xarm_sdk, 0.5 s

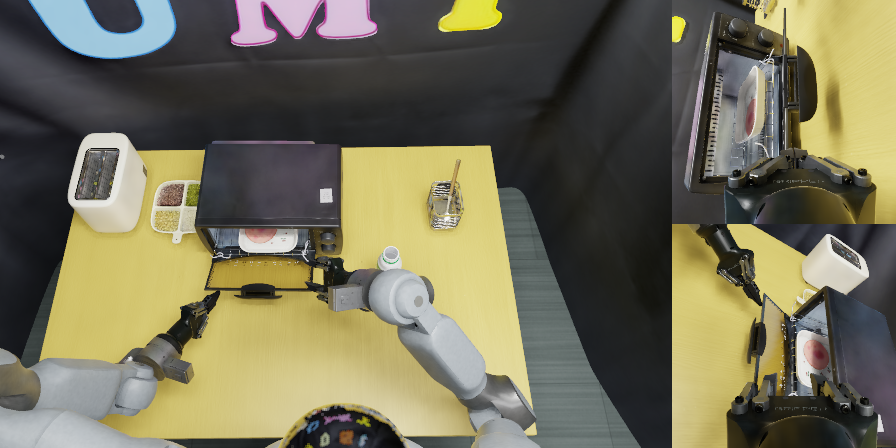R 424 70 250, 44 57 -70, 85 0 53, 39. L 435 296 93, 80 -43 -43, -47 1 -88, 2. Camera 14 -1 1319, 44 1 -90, -1 -100 -1
right.set_servo_cartesian([423.8, 70.5, 250.0, 142.8, -29.1, 110.1])
right.set_gripper_position(329)
left.set_servo_cartesian([434.5, 295.9, 92.8, -115.8, -10.9, -113.0])
left.set_gripper_position(19)

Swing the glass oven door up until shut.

right.set_servo_cartesian([423.8, 70.5, 249.9, 142.8, -29.1, 110.0])
right.set_gripper_position(332)
left.set_servo_cartesian([479.1, 294.5, 139.9, -119.8, -12.8, -111.9])
left.set_gripper_position(31)
